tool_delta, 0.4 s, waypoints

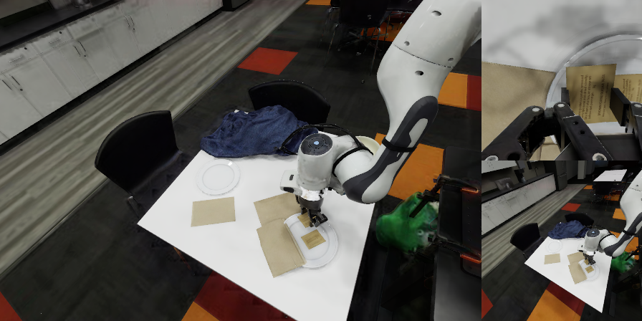R 139 748 380, 3 100 -3, 41 -4 -91, 46. Camera 791, -9 75 66, 99 12 0

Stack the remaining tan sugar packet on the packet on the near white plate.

R487544499504498500461
